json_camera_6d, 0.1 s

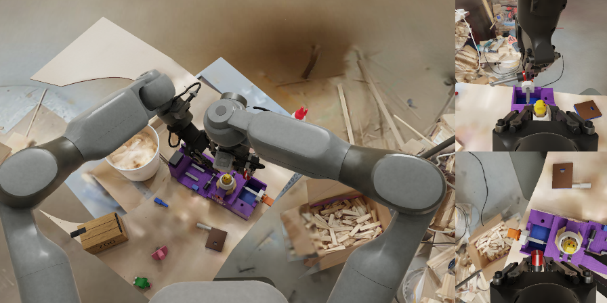R 54 64 1020, 20 41 89, -94 -16 29, 20. L -21 45 1027, 58 66 48, -55 75 -38, 25. Camera 1113, 1 -44 -90
{"right": {"position": [0.054, 0.064, 1.020], "rotation": [-0.261, 0.898, -0.355, -0.945, -0.162, 0.286], "gripper": 0.020}, "left": {"position": [-0.021, 0.045, 1.027], "rotation": [0.607, 0.042, -0.794, -0.548, 0.746, -0.379], "gripper": 0.025}}

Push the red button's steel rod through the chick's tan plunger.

{"right": {"position": [0.034, 0.086, 0.984], "rotation": [-0.198, 0.930, -0.309, -0.957, -0.115, 0.267], "gripper": 0.000}, "left": {"position": [-0.021, 0.045, 1.027], "rotation": [0.607, 0.043, -0.794, -0.548, 0.746, -0.379], "gripper": 0.025}}
